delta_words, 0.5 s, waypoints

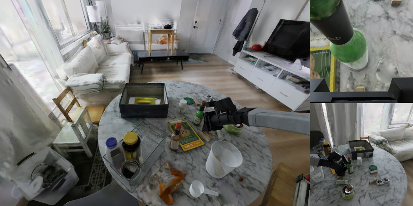R 319 561 473, -25 78 58, 96 9 28, 34. Camera 589, 2 62 79, 100 -3 0

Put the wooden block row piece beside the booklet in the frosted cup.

R left 1 down 7 away 3 tipaway 1 tipleft 1 open 1
